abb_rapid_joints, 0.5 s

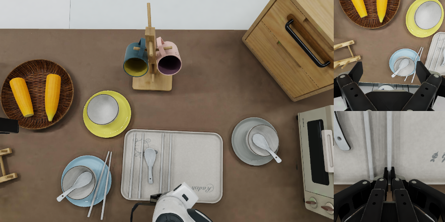R joints 31 1 19 -141 -3 141 58, 291 -13 22, 0 0 -100, -5 -100 0, 6. L joints 1 -7 -3 -99 -1 91 -3, 512 389 367, 0 0 -100, 5 -100 0, 88. Camera 473 10 904, 15 -2 -99, -1 -100 2
T_ROB_R: MoveAbsJ [31.2,1.3,18.9,-141.4,-2.8,140.5,58.2], vmax, fine, tool0;
T_ROB_R: g_MoveTo 6.2;
T_ROB_L: MoveAbsJ [0.7,-7.2,-2.7,-98.9,-1.2,91.2,-2.7], vmax, fine, tool0;
T_ROB_L: g_MoveTo 87.6;

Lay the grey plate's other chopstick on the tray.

T_ROB_R: MoveAbsJ [31.2,1.3,18.9,-141.3,-2.8,140.5,58.3], vmax, fine, tool0;
T_ROB_R: g_MoveTo 21.2;
